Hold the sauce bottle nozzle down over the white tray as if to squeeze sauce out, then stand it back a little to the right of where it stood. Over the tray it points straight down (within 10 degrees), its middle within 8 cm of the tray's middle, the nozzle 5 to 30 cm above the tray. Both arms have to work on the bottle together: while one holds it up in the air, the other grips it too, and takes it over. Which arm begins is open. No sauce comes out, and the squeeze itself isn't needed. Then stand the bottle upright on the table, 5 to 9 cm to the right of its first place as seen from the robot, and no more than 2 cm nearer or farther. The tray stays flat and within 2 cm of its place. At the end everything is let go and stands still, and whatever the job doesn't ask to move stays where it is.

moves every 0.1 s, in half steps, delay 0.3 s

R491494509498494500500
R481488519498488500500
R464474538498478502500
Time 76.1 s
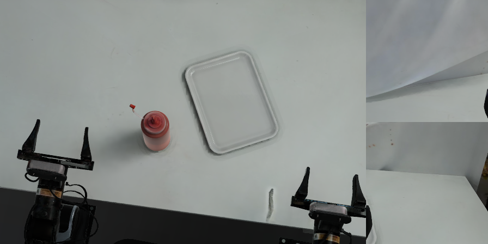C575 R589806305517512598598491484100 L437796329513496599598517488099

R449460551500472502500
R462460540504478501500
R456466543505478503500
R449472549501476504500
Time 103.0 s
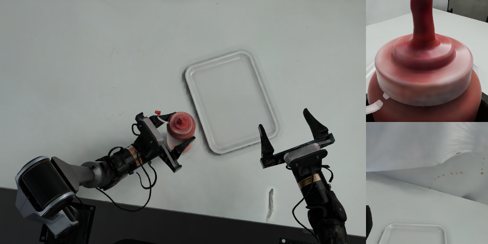C575 R561790332470510595595498531100 L505826336577529556559499419069

R540494494500518502500 L501516494
R534496495498514500500 L501512494
R530496495498512500500 L501510494
R524498496498510500500 L501508494
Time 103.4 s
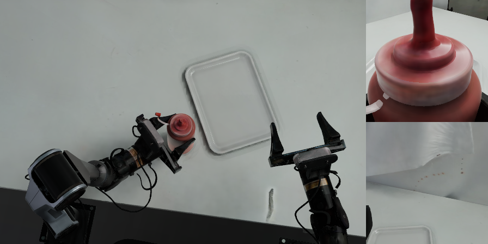C575 R567788331478510597597499523100 L505828336578529556559499419069

R520496497500510500500 L501508494
R522494497500510498500 L501506494
R520496497500510498500 L499506494
R516496497500508500500 L499504494
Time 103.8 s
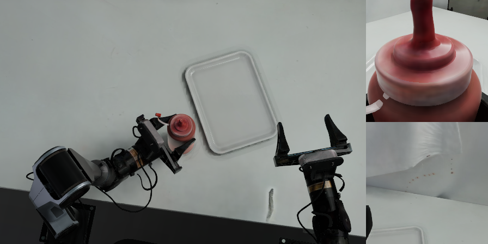C575 R570787330483509598598500517100 L505829336578528556559499419069

R516494497500508498500 L499504494
R512496498 L501504494
R508498499 L501504496
R504498499 L501504496
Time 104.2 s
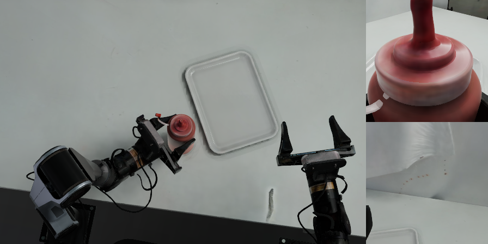C575 R572786330487508599599500513100 L505829336578528556559500419069

R504496499
R504498499
R504498499
hold
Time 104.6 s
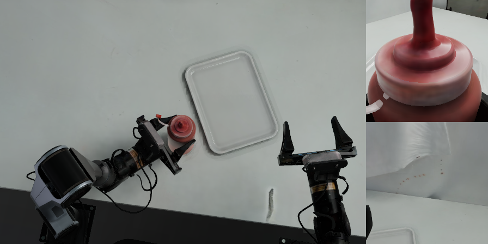C575 R573786330488509599599500512100 L506829335578528556558500419069

hold
hold
hold
hold
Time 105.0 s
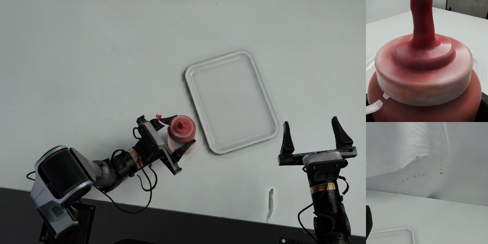C575 R573786330488509599599500512100 L506829335578528556558500419069

L498506500
L498508500
L498508500498498500531
L498508500498498500531
L498508500498500500521
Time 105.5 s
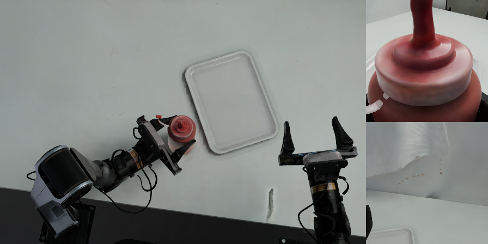C575 R573786330488509599599500512100 L506829335578527556558500419069

L496506501
L496506501
L496506501
L498506500
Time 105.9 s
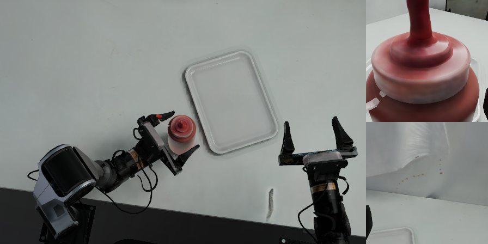C575 R573786330488509599599500512100 L506829335578527556558500419098

L489500494
L480496487
L466486475
L456474466
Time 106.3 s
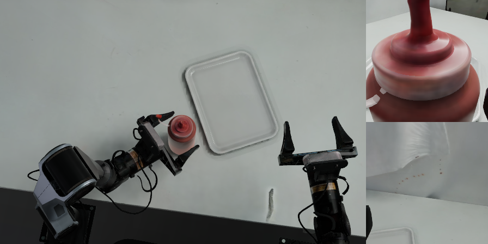C575 R573786330488509599599500512100 L505830335578528556558500419098

L450468463
L452470465500500500500
L458474468
L461474470496500503500
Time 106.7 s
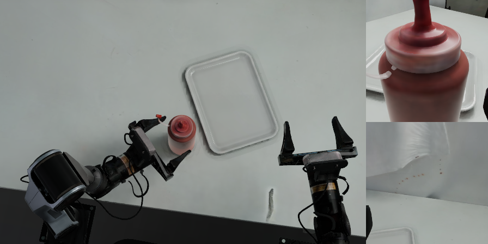C575 R573786330488509599599500512100 L500828331578528556558500419098

L459472470
L466476475
L471484480497500505500
L482492489
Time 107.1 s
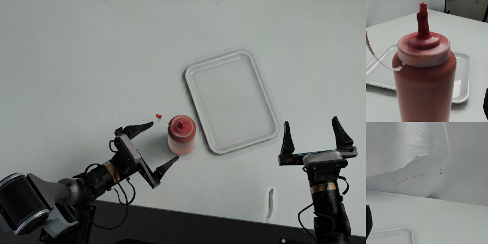C575 R573786330488509599599500512100 L492821325578527556558501419098

L491498493
L497502496
hold
hold
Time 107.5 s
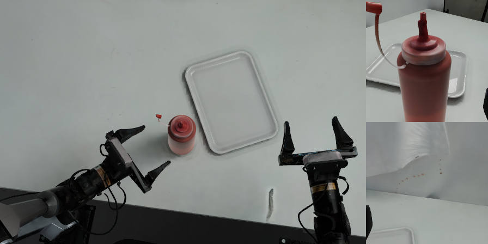C575 R573786330488509599599500512100 L488819322578529556558501419098

hold
hold
hold
hold
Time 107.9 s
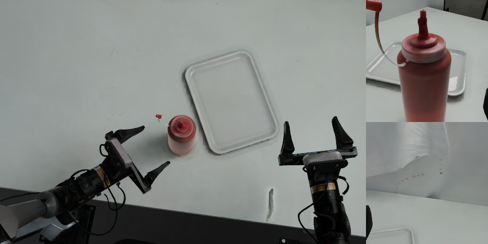C575 R573786330488509599599500512100 L488819322578529556558501419098

hold
hold
hold
hold
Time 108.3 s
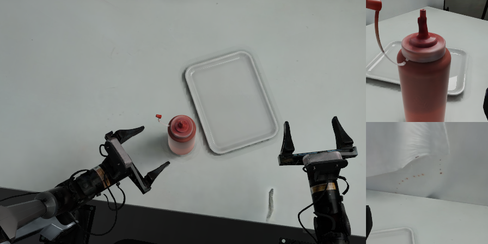C575 R573786330488509599599500512100 L488819322578529556558501419098

hold
hold
hold
hold
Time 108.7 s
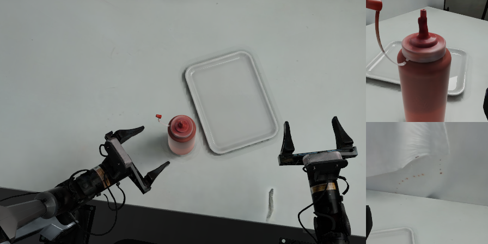C575 R573786330488509599599500512100 L488819322578529556558501419098

hold
hold
hold
hold
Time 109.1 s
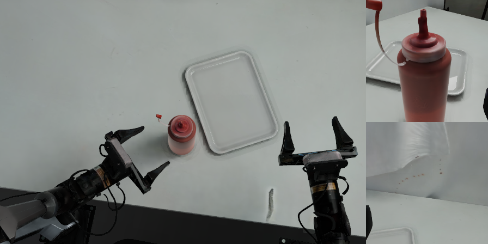C575 R573786330488509599599500512100 L488819322578529556558501419098

done
